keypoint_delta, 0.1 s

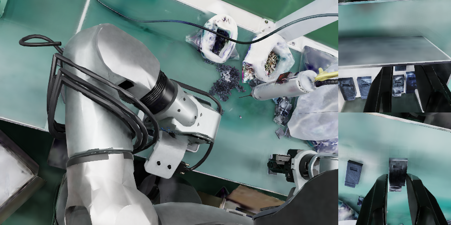R 459 651 -44, 2 100 0, -99 2 11, 18. L 196 662 36, -13 99 4, -94 -13 33, 23. Camera 689, 32 94 8, 95 -32 0

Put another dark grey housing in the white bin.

R468458509491500500502498500 L500459499504502497496500499
